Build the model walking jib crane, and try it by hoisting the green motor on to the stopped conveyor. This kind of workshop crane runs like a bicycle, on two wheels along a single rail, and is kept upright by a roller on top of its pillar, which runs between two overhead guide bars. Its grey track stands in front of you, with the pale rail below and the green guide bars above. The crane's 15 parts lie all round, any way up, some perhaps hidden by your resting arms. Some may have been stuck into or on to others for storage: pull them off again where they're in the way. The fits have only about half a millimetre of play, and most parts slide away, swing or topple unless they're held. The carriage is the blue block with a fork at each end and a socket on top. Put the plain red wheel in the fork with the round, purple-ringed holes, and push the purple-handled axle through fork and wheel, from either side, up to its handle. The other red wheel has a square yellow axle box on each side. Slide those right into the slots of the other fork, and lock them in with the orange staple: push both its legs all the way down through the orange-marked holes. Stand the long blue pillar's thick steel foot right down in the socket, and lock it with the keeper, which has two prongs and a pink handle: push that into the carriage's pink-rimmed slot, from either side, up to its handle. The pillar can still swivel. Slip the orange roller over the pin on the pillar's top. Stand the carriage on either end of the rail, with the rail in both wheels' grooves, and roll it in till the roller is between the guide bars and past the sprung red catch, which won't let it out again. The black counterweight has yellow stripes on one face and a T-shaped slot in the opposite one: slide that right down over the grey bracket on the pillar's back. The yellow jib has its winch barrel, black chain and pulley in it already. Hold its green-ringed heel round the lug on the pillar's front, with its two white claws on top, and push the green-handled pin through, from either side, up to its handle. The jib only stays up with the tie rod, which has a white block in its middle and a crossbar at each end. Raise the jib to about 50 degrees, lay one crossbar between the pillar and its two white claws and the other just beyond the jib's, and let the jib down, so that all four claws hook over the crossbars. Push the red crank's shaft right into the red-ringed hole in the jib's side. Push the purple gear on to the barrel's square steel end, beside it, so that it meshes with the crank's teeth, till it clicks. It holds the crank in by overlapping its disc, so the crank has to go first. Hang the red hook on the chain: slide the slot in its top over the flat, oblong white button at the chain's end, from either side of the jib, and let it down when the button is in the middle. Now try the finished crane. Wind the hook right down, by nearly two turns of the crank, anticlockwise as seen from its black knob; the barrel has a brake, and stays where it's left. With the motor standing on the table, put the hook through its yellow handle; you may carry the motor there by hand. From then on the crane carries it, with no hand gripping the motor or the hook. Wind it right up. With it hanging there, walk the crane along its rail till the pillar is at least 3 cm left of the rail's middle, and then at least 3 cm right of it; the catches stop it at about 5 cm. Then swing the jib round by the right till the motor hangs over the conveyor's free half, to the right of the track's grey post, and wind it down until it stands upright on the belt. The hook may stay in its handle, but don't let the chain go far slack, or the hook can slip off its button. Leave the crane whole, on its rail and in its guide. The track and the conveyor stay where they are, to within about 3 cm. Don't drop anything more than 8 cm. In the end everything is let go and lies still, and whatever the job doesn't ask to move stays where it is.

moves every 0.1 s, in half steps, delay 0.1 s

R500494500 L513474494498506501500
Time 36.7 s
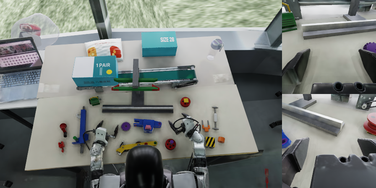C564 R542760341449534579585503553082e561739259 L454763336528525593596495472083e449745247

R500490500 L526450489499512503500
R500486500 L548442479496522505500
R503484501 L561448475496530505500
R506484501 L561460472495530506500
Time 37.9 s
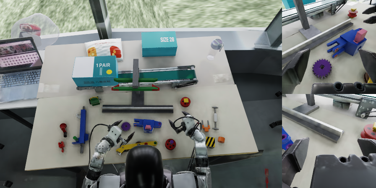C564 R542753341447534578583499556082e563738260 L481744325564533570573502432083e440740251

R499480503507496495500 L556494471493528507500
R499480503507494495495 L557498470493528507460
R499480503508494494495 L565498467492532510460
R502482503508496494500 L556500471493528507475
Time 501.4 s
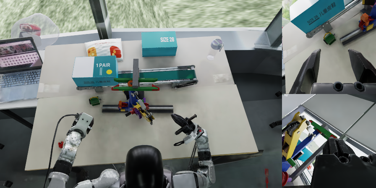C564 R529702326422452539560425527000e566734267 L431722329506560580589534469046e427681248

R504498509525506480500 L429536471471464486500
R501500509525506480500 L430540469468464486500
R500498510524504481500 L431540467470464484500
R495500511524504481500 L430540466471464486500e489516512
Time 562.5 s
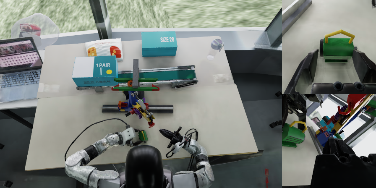C564 R519742320412481543541424550000e565736265 L497760316581552527532499405054e427717275

hold
L498502501501500502518
L498502501500500500518
L498500501500500500515
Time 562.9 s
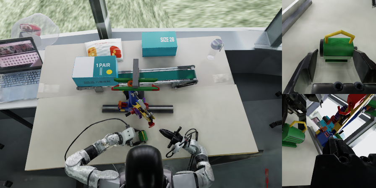C564 R519742320412481543541424550000e565736265 L497760316581552527532499405062e427717275

hold
hold
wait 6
L478484493
L454470486
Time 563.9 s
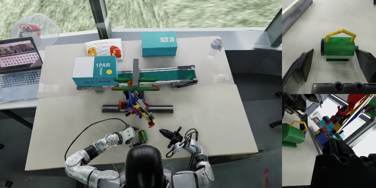C564 R519742320412481543541424550000e565736265 L496760316581552527532500405070e427717274

L441452499501492484500
L444440517504486468500
L449438538508480458500
L448442551509478457500
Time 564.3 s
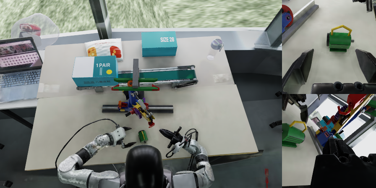C564 R519742320412481543541424550000e565736265 L486753316584544531536497407070e423711269

L450446554509478457470
L448448555508476458470
L449448553508476458483
L447450554508476458500
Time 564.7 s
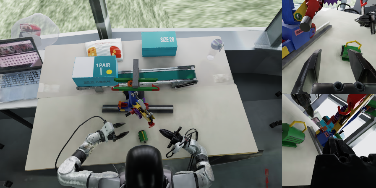C564 R519742320412481543541424550000e565736265 L477743325588518545547489412042e423713267

L465464544506482469500
L482478534504486481500
L497488524502492492500
L500490522503494493500
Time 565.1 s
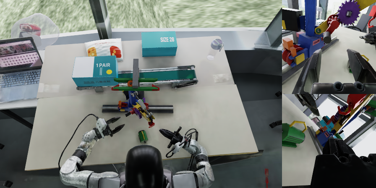C564 R519742320412481543541424550000e565736265 L474738331586505551551484416042e424716268

L500492522501494494500
L502494520500494493500
L501494519499494496500
L497496514
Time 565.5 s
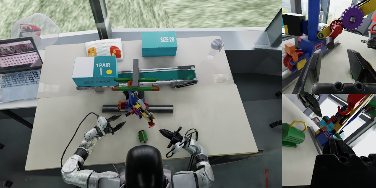C564 R519742320412481543541424550000e565736265 L475737333585501553553483417042e425718269

L496498508
L496498505
L496498505
L496498505
L496498505
L496498505
L496500505
L496500505
L498498504
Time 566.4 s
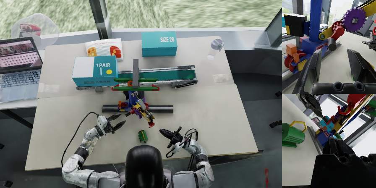C564 R519742320412481543541424550000e565736265 L475737334584501554554483417042e425718269

hold
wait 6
L507500507501500497500
L516500513
L512504511
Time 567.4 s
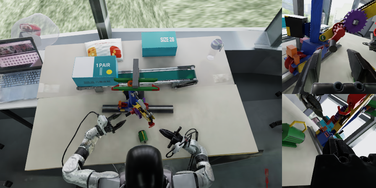C564 R519742320412481543541424550000e565736265 L475736335584499554553482417042e426718270

L511508509
L513508508
L516506509
L513508508
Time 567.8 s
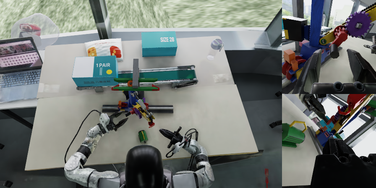C564 R519742320412481543541424550000e565736265 L478735338583498555554482418042e427720272

L513508508
L513508508
L512506506
L507506503498500501460
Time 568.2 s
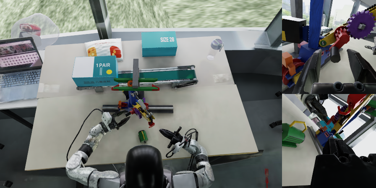C564 R519742320412481543541424550000e565736265 L480735339583498555554482418042e428720273

L503506501498500501460
L502506499501500502475
L502506499501500502486
L502506499501500502486
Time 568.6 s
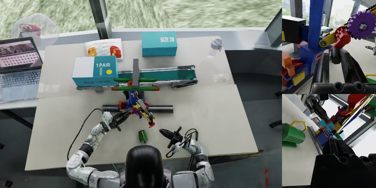C564 R519742320412481543541424550000e565736265 L481736340583498555554482418016e428721274

L502506499498500501486
L501506497
L501506497
L502506496
L501506497
L501506497
L501506497
L501506497
L501506497
L501506497
L501506497
L501504497
L499504498
L499504498
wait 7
L502504496
L506504491
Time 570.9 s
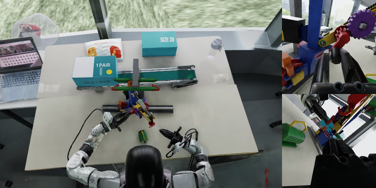C564 R519742320412481543541424550000e565736265 L481736339583498555554482418016e428721273

L513504484
L517502476
L519498475
L519492472
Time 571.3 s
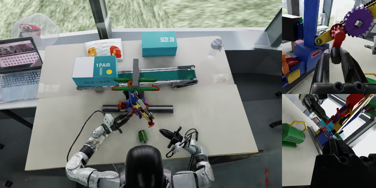C564 R519742320412481543541424550000e565736265 L482736337583499556555482418016e427721272

L519486475
L519480475
L517472479
L515468483
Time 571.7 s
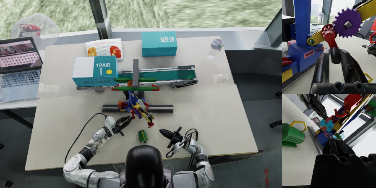C564 R519742320412481543541424550000e565736265 L485735333583500556555482419016e426718270

L512462489
L508460494
L503456501504504495490
L500454507504502495490
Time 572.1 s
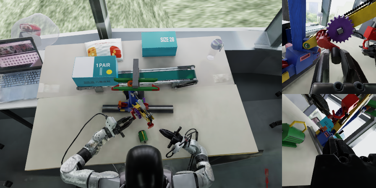C564 R519742320412481543541424550000e565736265 L486731331583502555555481418016e424715269

L496454515505500494490
L492452520507498495490
L487458526507498495490
L480466531507496495490
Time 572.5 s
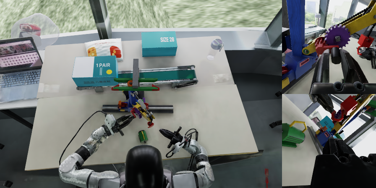C564 R519742320412481543541424550000e565736265 L486727332585502553552481417016e424713270

L478474535507496495490
L474482540504494495490
L475492542502492496490
L479506536499494498490
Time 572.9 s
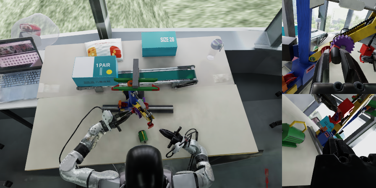C564 R519742320412481543541424550000e565736265 L483723336585498552551483416016e424712272

L483518529
L486524522
L490530517
L495530511
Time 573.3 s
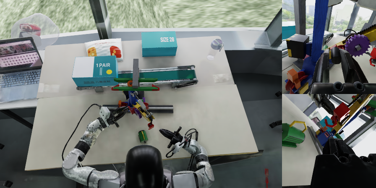C564 R519742320412481543541424550000e565736265 L479726342583499556555482418016e426715274

L499518506
L502512499
L503512498
L505514497
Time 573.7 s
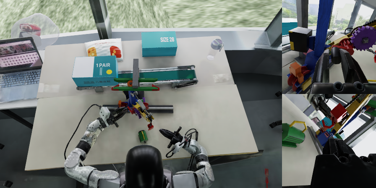C564 R519742320412481543541424550000e565736265 L478730343583500556555481418016e427717275

L504506499
L506502498
L505504497
L507508495
